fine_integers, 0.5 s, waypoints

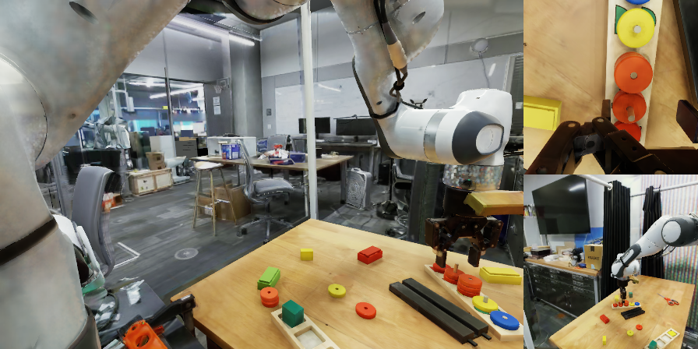R 675 -178 63, 1 1 -100, -76 65 0, 62. Camera 43 -293 366, 64 74 -20, 76 -65 -3
67483,-17808,6346,-13112,28386,117,6169

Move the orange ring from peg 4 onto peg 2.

69013,-17523,4480,-12763,28711,3,6171
